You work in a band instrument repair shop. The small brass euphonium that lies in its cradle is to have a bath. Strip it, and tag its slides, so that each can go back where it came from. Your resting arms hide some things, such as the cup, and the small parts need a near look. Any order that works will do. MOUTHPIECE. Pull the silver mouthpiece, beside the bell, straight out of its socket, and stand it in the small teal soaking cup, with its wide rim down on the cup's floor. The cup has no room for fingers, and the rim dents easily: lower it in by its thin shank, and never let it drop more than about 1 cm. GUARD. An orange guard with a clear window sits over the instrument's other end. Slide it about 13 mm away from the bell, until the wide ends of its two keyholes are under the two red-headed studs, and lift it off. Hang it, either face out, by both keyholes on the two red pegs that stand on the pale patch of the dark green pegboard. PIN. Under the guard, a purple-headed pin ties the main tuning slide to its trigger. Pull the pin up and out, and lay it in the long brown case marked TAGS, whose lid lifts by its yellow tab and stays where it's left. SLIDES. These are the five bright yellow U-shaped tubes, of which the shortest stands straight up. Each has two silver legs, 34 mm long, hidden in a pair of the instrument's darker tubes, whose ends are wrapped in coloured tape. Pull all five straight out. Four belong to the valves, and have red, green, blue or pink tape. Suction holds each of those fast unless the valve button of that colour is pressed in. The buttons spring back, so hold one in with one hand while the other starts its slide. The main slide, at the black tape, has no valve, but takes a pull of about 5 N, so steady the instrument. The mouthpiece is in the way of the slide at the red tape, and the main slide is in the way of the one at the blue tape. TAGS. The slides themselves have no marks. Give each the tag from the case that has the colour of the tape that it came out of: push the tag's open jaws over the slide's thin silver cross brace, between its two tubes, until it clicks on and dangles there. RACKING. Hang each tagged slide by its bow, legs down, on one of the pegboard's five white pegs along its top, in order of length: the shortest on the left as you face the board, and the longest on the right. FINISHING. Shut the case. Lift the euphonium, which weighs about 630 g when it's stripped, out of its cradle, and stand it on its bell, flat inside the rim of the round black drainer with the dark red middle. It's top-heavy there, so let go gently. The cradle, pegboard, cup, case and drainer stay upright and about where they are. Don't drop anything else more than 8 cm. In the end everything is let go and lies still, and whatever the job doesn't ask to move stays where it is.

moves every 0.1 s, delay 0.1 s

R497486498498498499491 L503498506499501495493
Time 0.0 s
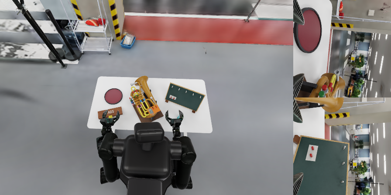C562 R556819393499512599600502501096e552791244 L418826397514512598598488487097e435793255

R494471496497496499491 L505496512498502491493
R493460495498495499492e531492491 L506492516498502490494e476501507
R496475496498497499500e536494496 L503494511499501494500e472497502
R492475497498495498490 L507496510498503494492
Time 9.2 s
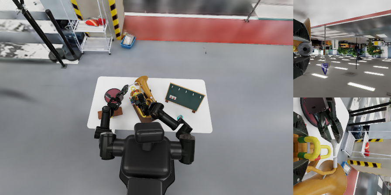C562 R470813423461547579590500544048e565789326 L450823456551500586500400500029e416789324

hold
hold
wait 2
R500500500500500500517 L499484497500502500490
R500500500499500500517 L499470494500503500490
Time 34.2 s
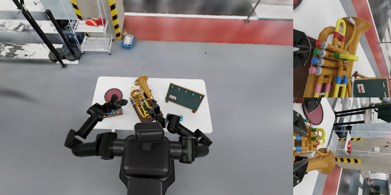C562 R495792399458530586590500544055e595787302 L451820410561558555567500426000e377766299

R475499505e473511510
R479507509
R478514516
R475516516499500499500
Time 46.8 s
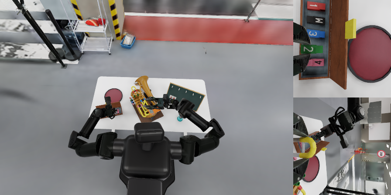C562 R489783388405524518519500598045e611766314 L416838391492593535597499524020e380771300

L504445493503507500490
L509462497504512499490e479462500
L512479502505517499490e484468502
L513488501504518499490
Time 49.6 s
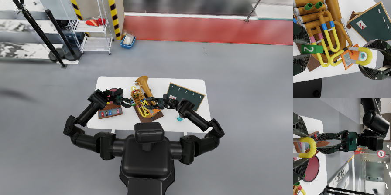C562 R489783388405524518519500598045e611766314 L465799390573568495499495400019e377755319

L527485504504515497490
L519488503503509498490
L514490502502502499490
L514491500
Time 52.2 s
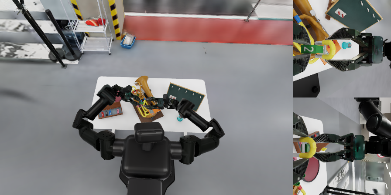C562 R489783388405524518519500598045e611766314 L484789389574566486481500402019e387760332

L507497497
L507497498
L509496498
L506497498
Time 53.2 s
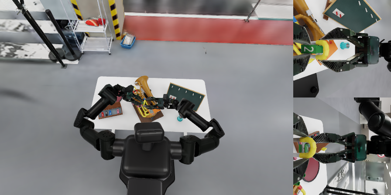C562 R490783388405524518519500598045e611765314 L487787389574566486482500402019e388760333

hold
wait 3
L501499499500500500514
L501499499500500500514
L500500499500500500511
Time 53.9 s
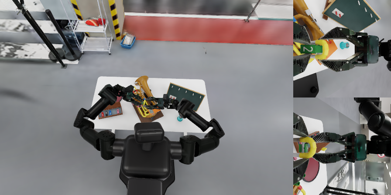C562 R490783388405524518519500598045e611765314 L487787388574566486481500402024e388760333

L498501502500499501505
L498501502
L498501502
hold
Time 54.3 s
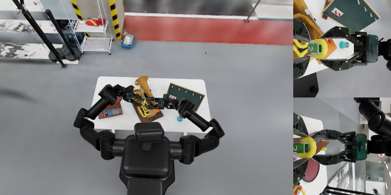C562 R490783388405524518519500598045e611765314 L487787388574566486481500402032e388760333

hold
L486500503
L473499505
L471502516500496503500
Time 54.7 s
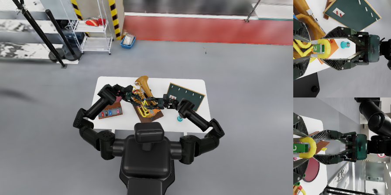C562 R490783388405524518519500598045e611765314 L484787389574566486481500402032e387759332

L475506525501492506500
L485504519501493504500
R513498503498506498490 L488505522501492505500
R526497506495512496490 L487509529502490508500
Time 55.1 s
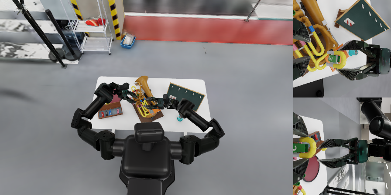C562 R490783388405524520520501598045e612765313 L475789397570571493490500400032e386756332

R527497505496511495490 L491506525502492506500
R527497505497511495490 L491506525502491506500
R530497506496513495490 L488508530502489508500
R526498505496510496490 L491506524501492506500
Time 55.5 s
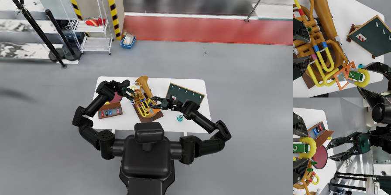C562 R501782391412532534538506592045e618757308 L470793409562578505505503400032e388755336

R526497505496510496490 L491506525502492506500
R530497507495513496490 L487508531502489508500
R526497506497510496490 L491506525501491507500
R526498505496510495490 L491506525502492507500
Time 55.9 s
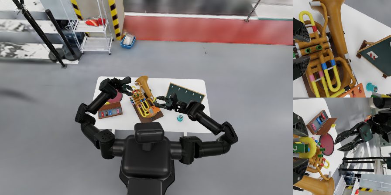C562 R512781393420539546553510584045e623749302 L465796420552584515518506402032e392754341

R530497506495513495490 L489508530502490508500e516500515
R526495506497511496490 L491507524501491506500e515501513
R526496506497511496490 L493507523501491506495
R530496507495513495490 L487508530502489508495
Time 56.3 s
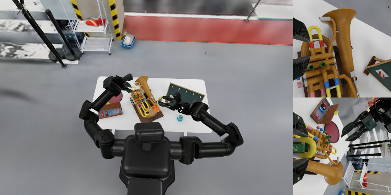C562 R523780395431547555567512573045e626742298 L461799431541588524531511405032e398753346

R526495506496510496490 L492506525502492506500
R522495507498509497490 L495513522501494505500
R523498508497512496490 L497521524501494505500
R522498507497512496490 L499524523501494504500
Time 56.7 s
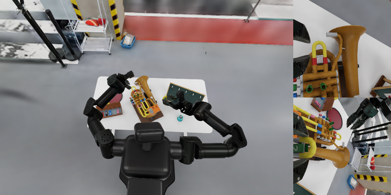C562 R534780397444554563579512560045e627736296 L457804442530590531541517410028e405753351

R517497508498511497490 L504527518500497502500
R515500509498512497490 L508531513
R512501509499512498490 L509535511
R510504512499514498490 L505521506
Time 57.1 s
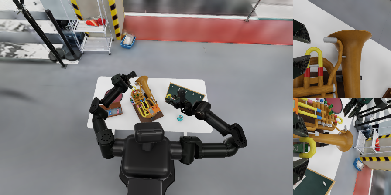C562 R542780400459559570589510544045e627738297 L459815450526591533544519412028e413755354

R508507514499517498490e490531517 L502507500
R502510514500518499490e485540522
R499512514500518499490
R497513514500518499490
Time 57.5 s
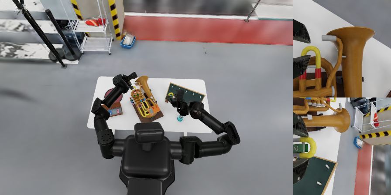C562 R547783406482561577598506519045e623749304 L460819450526591532544519412028e415757354

R496512516500518499490
R496513515500518499490
R497513516501518499490
R497513515500517499490
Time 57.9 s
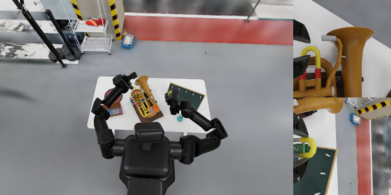C562 R548788413507560580599503490045e612762315 L460819450526591532544519412028e415757354

R497514515500518499490
R500517521501517499490
R504521523500514496490
R509516517499510495490e494433544
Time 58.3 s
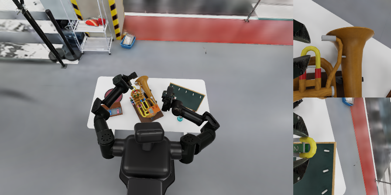C562 R547794420525560576594504466045e605761327 L460819450526591532544519412028e415757354

R514514518500507495490e493458527
R514512518501503496490
R508512514
R505509511
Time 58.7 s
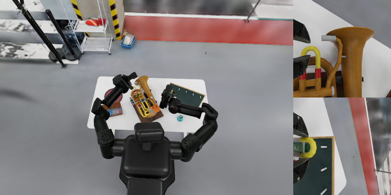C562 R551800427533559574591500459045e603747337 L460819450526591532544519412028e415757354

R505508509
R504507507
R503506506
R502506505e498495503
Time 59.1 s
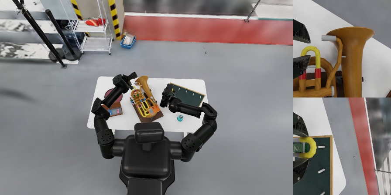C562 R552802430533559574591500459045e603747338 L460819450526591532543519412028e415757354

R502506505e498494504
R503504506
R503502505
R502501502
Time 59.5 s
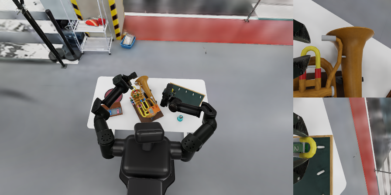C562 R553805432533559573591500459045e602746339 L460819450526591532543519412028e415757354

hold
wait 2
R503504508
R505507514
R506507512
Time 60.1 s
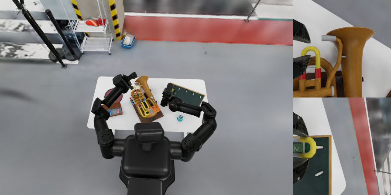C562 R554805434533559574591500459045e602746339 L460819450526591532543519412028e415757354

R504506510
R504506509
R504505507
R503504505
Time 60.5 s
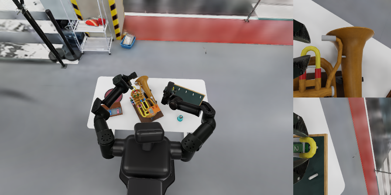C562 R556807438533559574591500459045e600747340 L460819450526591532543519412028e415757354

R502505504
R502505505
R503506505
R503505505
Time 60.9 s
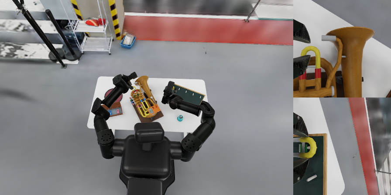C562 R557809441533559574591500459045e600747341 L460819450526591532543519412028e415757354

R502504503
R500502500e499496502
Re500496501
hold
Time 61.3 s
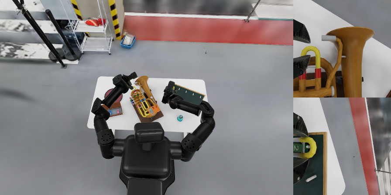C562 R558810441534559573591500458045e599747341 L460819450526591532543519412028e415757354

hold
hold
R499500500500499500514
R500500500500500500511
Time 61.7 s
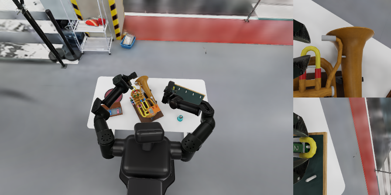C562 R557810441533559573591500459046e599746341 L460819450526591532543519412028e415757354

R501500500500500500508
hold
hold
hold
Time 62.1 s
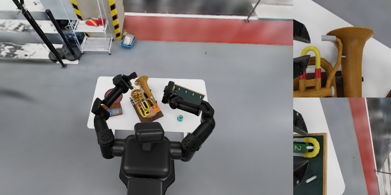C562 R557810441533559574591500459054e599746341 L460819450526591532543519412028e415757354

hold
R495495487
R490489475
R485478469
R486468469
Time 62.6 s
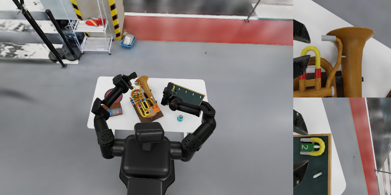C562 R555807435534559573591499459054e601745340 L460819450526591532543519412028e415757354

R479460472501497500500
R473458474500494500500
R467475482500489499508
R465490491500486498508
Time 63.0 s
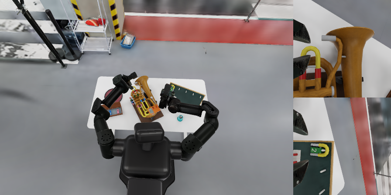C562 R545793424529559575593499464055e603741339 L460819450526591532543519412028e415757354

R468501493499487498506
R467502494499488499508
R465504494499486498506
R467504494499487498505
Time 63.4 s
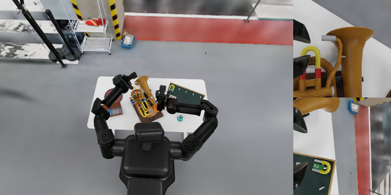C562 R532792421516559579598496483064e601739342 L460819450526591532543519412028e415757354

R468503495499488498507
R465504494499486498506e489491510
R469503495499488498505e490491509
R471504495499488497508
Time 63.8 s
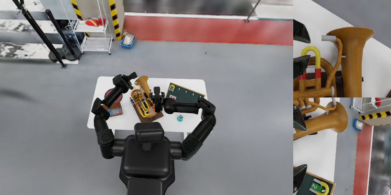C562 R518794419502560580600494502071e597737345 L460819450526591532543519412028e415757354

R466504495499486498506
R469503495499488498505
R470503496499488498507
R466504495499487498506
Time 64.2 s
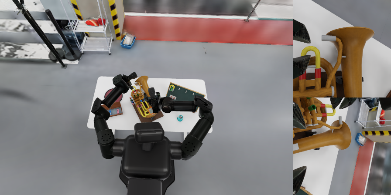C562 R504795418489562578597491521078e593735348 L460819450526591532543519412028e415757354

R470504495499488498505
R469504495499488498508
R467504495500487498506
R469503495500488498505
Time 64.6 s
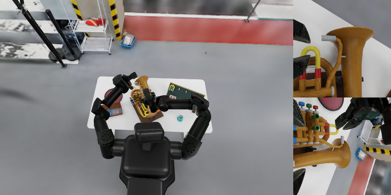C562 R491797416476563574592489539086e587733351 L460819450526591532543519412028e415757354

R470505496499488498509
R466506497499487498508e481504507
R468506498500488498506e481505506
R473514504499492499500
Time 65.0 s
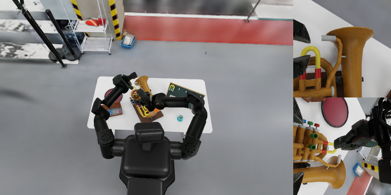C562 R478799414465565568582487555094e580733355 L460819450526591532543519412028e415757354

R478523510499495499500
R481528511499496499500
R487521507
R492517507
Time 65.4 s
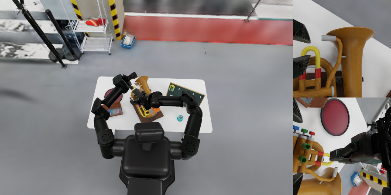C562 R469807418460566564577487562096e573736357 L460819450526591532543519412028e415757354

R493517508
R495517507e491516499
R496514506e493515499
R495511504
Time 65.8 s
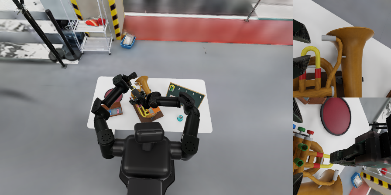C562 R467813422460566564577486562096e569739357 L460819450526591532543519412028e415757354

R495508503
R496507503
R497508503
R498508503
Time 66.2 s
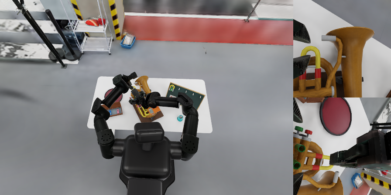C562 R465816423460566564577487562096e567742357 L460819450526591532543519412028e415757354

R497508502
R498506501
R498503500
R499502500e500506499
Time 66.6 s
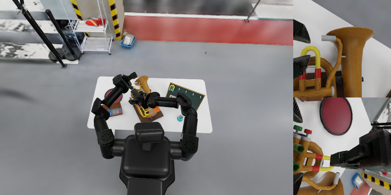C562 R465818425460566564577487562096e565743357 L460819450526591532543519412028e415757354

Re500506499
hold
hold
hold
